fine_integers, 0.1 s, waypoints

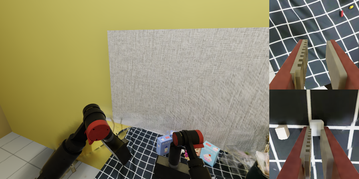R 465 -156 18, 0 0 -100, -39 -92 0, 8. L 490 55 181, 24 -25 -94, -73 -68 0, 17. Base. Camera 95 1 663, 92 0 -38, 0 -100 0
46548,-15554,1774,-30775,6262,14,787,48972,5534,18135,27211,-11796,4882,1654,0,0,0

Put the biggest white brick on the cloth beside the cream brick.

46532,-15556,1738,-30797,6338,181,1800,49005,5554,18155,27158,-11798,4773,1505,0,0,-1
